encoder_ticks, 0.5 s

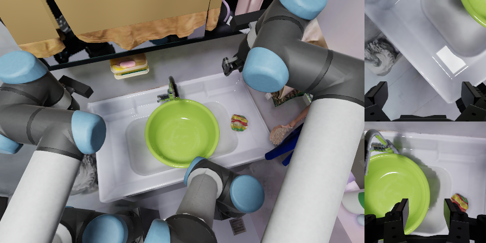R joints -221 -123 108 -86 -76 -45, 349 -275 536, 30 7 -95, 10 -99 -4, 42. L joints -204 -117 116 -89 -89 17, 331 238 429, 0 2 -100, -65 -76 -1, 85. Camera -4 -8 1011, 42 -11 -90, -26 -97 0
-464,652,3277,1065,1186,1542,42,-272,722,3368,1035,1036,2240,85

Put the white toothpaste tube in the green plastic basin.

-609,715,3155,1163,1351,1209,42,-272,722,3368,1035,1036,2240,85
